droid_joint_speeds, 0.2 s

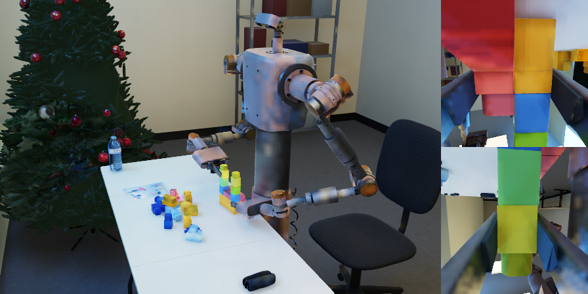R joints 92 -86 -97 -89 77 94 89, 218 -46 152, -18 94 -30, -98 -19 -1, 30. L joints -53 -84 115 -111 -73 49 -83, 181 59 49, 21 -94 -26, 98 22 0, 63. Camera 863 1675 945, -32 -88 -34, -94 35 0

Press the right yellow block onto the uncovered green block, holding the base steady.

[-0.01, -0.01, 0.01, 0.01, 0.01, 0.00, -0.07, 0.41, 0.00, 0.00, 0.00, 0.00, 0.00, 0.00, 0.00, 0.00]
